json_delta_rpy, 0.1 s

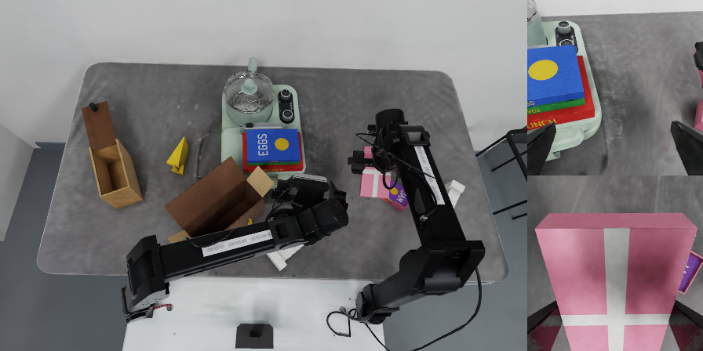R 352 -323 167, 16 -17 -97, -12 -98 15, 75. L 294 -133 219, 83 -22 -52, -20 -97 9, 86. Camera 4 11 941, 39 -3 -92, 2 -100 4

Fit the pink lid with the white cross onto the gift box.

{"right": {"position": {"x": 0.4, "y": -10.7, "z": -4.5}, "rotation": {"roll": -1.6, "pitch": 2.8, "yaw": 5.4}, "grip": 0.39}, "left": {"position": {"x": 16.1, "y": 8.2, "z": 15.1}, "rotation": {"roll": -0.9, "pitch": 0.0, "yaw": 1.2}}}
